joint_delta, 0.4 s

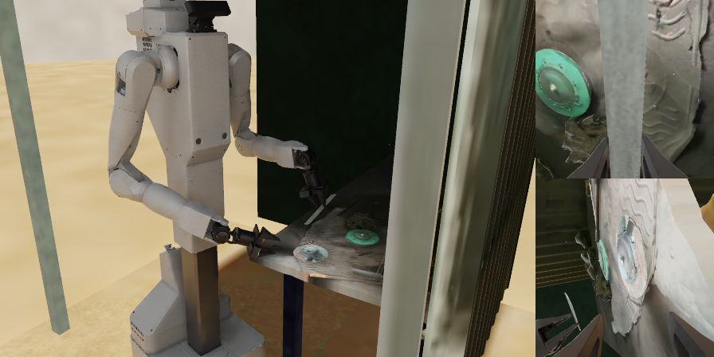R joints 10 -12 24 87 -85 -33 1, 440 53 61, 49 80 -34, -18 -30 -94, 50. L joints -18 18 1 -115 -79 27 79, 407 336 132, 29 17 -94, -88 -33 -33, 25. Torso joints -39. Base. Head 0 56. Camera 1597 -983 891, -71 62 -34, 65 76 0

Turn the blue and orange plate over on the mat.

R468532518444517515516501 L502510499503508501497475 B500500500
